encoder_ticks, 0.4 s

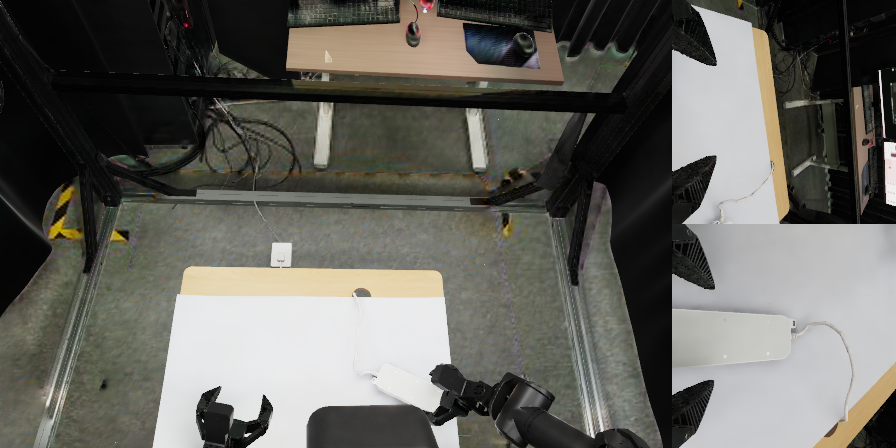R joints -20 -53 68 -84 -26 8 18, 319 -197 57, 24 52 -82, 91 -42 0, 95. L joints 58 9 6 -143 4 25 -6, 279 234 275, 82 -12 -56, -16 -99 -3, 95. Camera 22 42 1494, 49 -1 -87, 1 -100 1
1822,1447,2827,1092,1755,2140,2251,95,2705,2147,2116,416,2096,2332,1982,95

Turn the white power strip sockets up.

1816,1473,2829,1129,1764,2129,2261,95,2705,2147,2116,416,2096,2332,1982,95
